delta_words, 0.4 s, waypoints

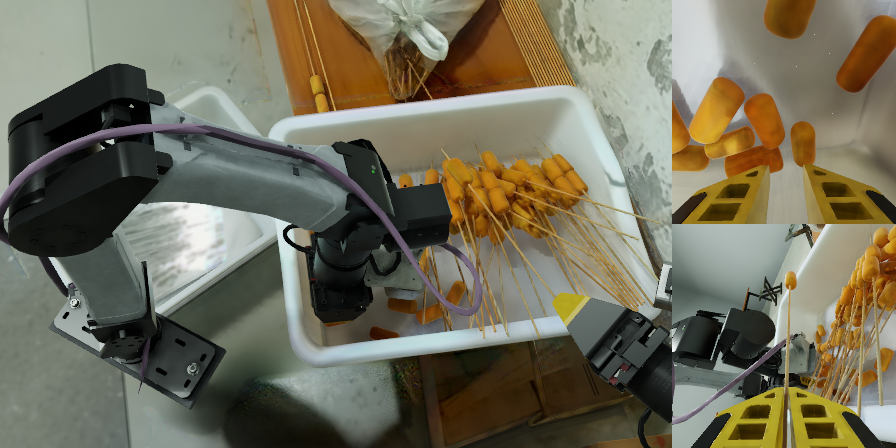R 224 615 205, -67 17 72, 39 91 14, 2. L -7 761 262, -9 99 -9, 14 -8 -99, 20. Camera 802, 0 90 43, 100 0 0

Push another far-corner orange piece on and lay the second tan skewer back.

R right 0 close 1 L right 7 down 1 near 15 ccw 1 tipright 1 open 1
